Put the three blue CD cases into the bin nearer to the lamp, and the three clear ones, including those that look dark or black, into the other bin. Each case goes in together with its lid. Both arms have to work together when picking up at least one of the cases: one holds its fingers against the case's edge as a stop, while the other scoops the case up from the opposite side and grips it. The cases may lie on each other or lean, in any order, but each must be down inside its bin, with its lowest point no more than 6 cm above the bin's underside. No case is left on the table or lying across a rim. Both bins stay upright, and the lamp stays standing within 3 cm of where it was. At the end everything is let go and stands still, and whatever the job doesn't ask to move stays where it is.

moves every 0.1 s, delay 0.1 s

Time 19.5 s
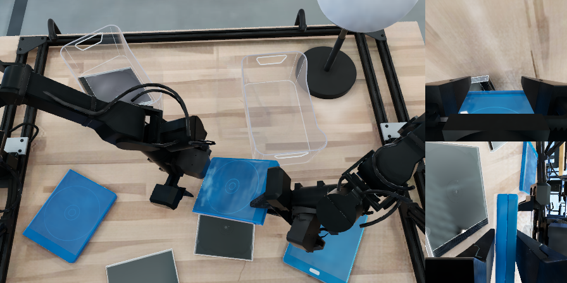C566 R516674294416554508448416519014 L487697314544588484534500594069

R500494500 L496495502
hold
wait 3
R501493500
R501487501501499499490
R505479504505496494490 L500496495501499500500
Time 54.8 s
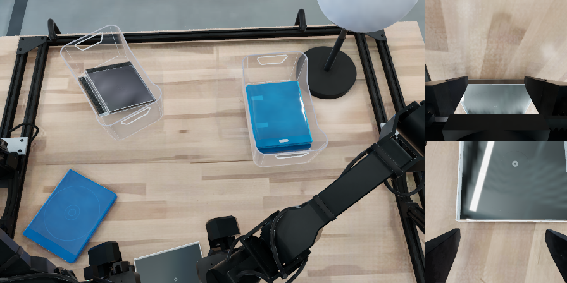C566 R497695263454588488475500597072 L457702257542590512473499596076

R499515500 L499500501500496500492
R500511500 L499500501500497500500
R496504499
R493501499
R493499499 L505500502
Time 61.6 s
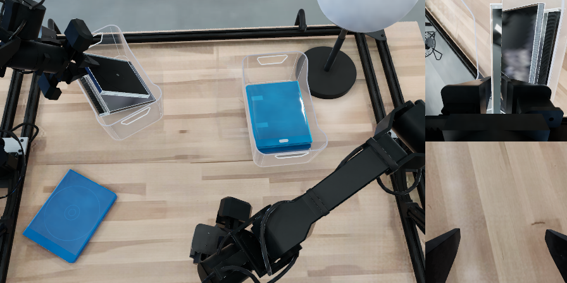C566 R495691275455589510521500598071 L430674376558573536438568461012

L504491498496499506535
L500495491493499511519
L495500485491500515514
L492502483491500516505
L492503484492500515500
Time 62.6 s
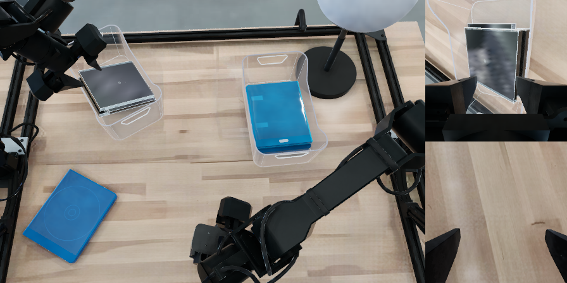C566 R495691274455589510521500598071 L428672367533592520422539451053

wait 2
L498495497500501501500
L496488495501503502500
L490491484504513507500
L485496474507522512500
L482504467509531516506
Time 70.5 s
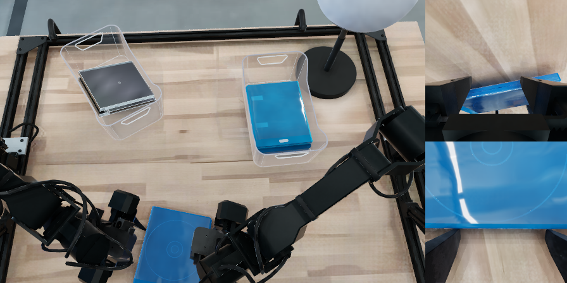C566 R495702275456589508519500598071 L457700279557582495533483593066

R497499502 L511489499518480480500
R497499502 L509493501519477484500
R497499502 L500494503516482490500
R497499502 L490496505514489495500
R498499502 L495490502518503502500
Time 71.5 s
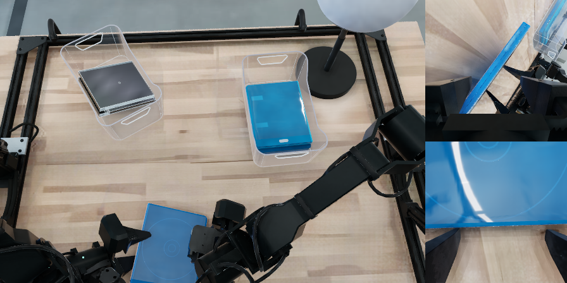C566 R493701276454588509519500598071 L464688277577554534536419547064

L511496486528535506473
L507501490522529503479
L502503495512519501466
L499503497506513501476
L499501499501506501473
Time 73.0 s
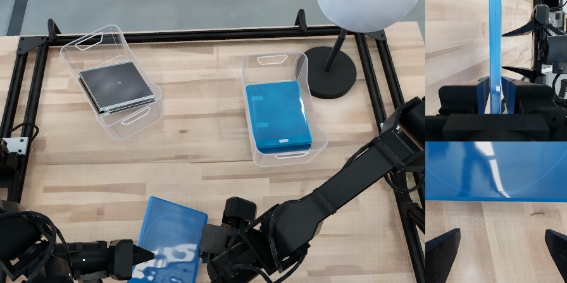C566 R498693275454588509519500598071 L468679271584553511554417488014

hold
R503493502 L502493502
R506488503 L503487504
R523485511501501498500 L514476517502494500490
R538485518502501497500 L524469529504490500490
R554485525502501497500 L535468543505487500490
R561485528501501497500 L540471549504486500490
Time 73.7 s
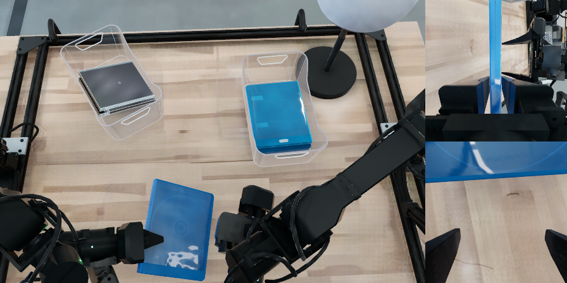C566 R509687281456589510520498598071 L475669280582553520556417491014

R564486530500500499500 L543471551502486500490
R562488530 L542471550501486500490
R553491525499499502500 L542474551499488501490
R544494521498499503500 L543477552498489502490
R527502513 L544483554497492503490
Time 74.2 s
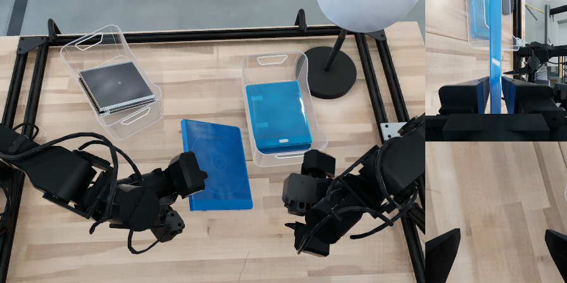C566 R537680295455589510519499598071 L495656307574553540557418503014

R513508506 L544487554496494504490
R504506502 L544494555495498506490
R501501501 L543498555496501507490
L542503553497507507490
L541507551499510507490
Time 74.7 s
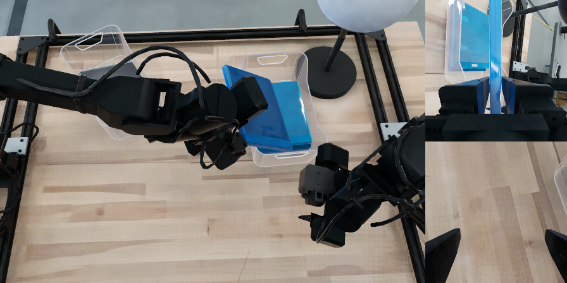C566 R542682298454588509519500598071 L516652335567563540564424512014

L536518536500509504490
L530527523500506502490
L522534508500503501490
L516534503
L510529500
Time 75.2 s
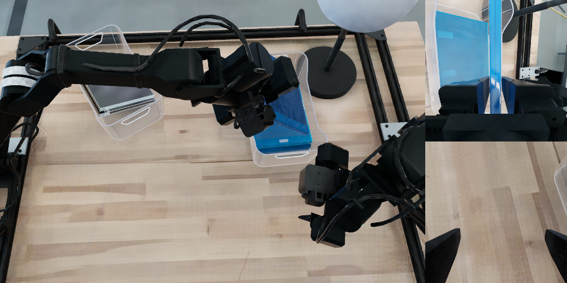C566 R542682298454588509519500598071 L530665350566568531570429506014

L506525500
L503517500
L501513500
L503502501500500500520
L505495501500500501520
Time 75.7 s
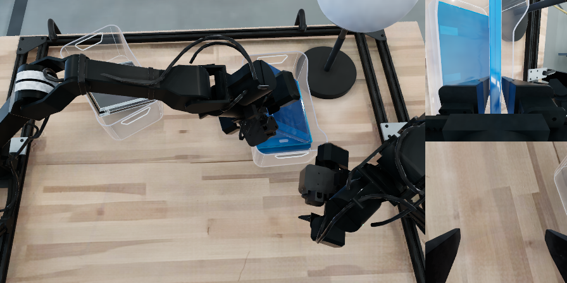C566 R542681298454588509519500598071 L533674350567567531570428506014

L500493503499500504533
L493493505499500507519
L486497508500500509514
L482501508500501510505
L483502507499501508500
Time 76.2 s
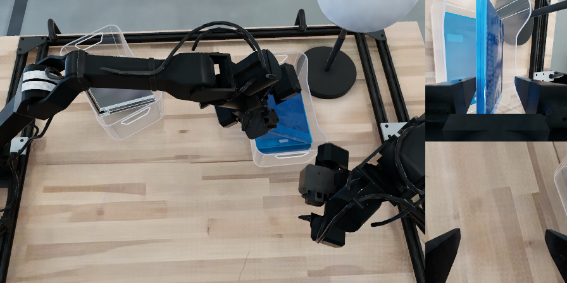C566 R542681298454588509519500598071 L530672352559574531576436508052

L486501505499500507500
L492501502500500504500
L498500500
hold
hold
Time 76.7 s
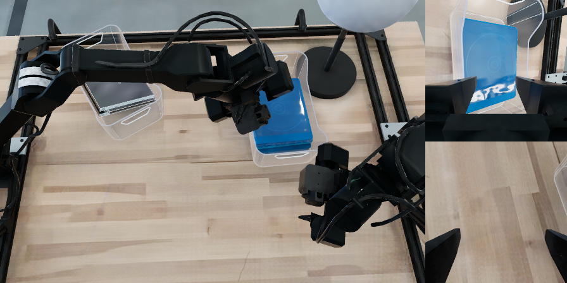C566 R542681298454588509519500598071 L525673354554579530581442508053

hold
hold
L496492498
L492484497
L477470493499501502500
L463460490498502503500
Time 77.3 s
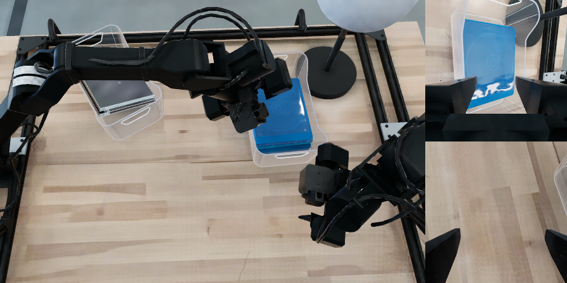C566 R542681298454588509519500598071 L523668353553579530581442507053

L449452486497503503500
L442450484496503502500
L439450484496504500500
L438451484496504498500
L446459486497503496500
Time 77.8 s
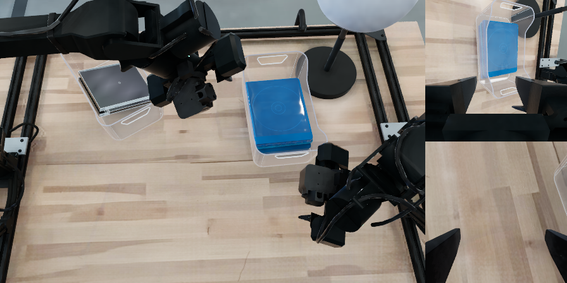C566 R542681298454588509519500598071 L497643345553582523583444507053

L454464488498503495500
L471482492498502496500
L483497495499502498500
L494503498
L498501499
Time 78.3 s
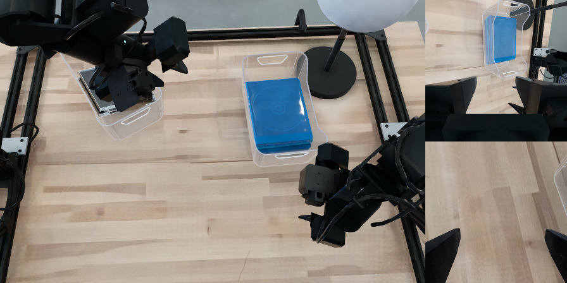C566 R542681298454588509519500598071 L481631340559579518579439506053

hold
hold
hold
hold
hold
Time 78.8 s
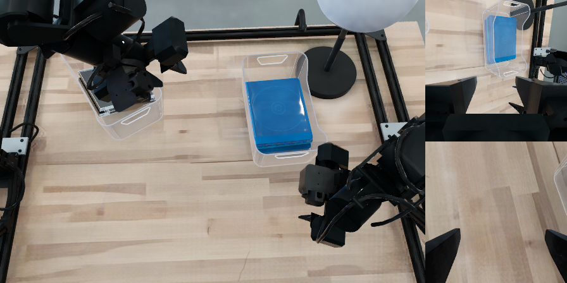C566 R542681298454588509519500598071 L481631340559579518579439505053

hold
hold
hold
hold
hold
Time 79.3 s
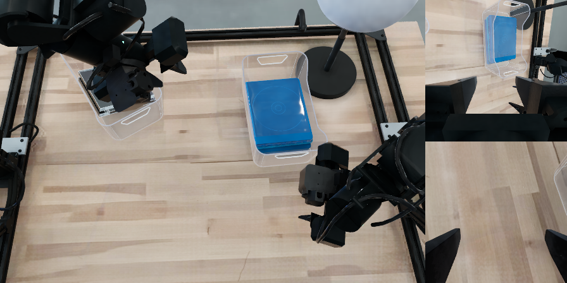C566 R542681298454588509519500598071 L481631340559579518579439505053

hold
hold
hold
hold
hold
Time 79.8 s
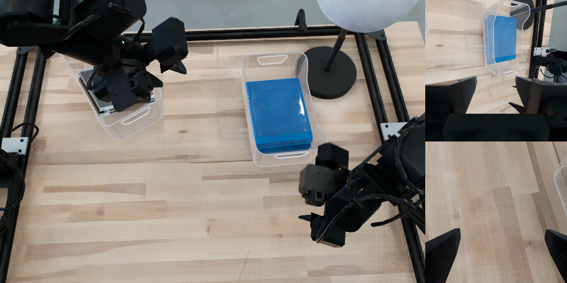C566 R542681298454588509519500598071 L481631340559579518579439505053

done
